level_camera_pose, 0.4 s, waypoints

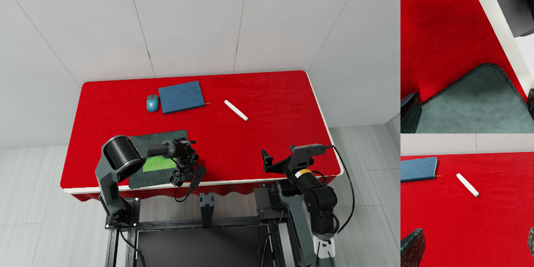R 255 748 318, -21 47 86, 98 9 19, 100. L -80 977 317, 2 100 1, -51 2 -86, 100. Camera 992, -2 89 46, 100 2 0
R564687330479547586598509519100 L480744329502600501449502414100

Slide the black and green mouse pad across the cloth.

L475744328501600499449500414100
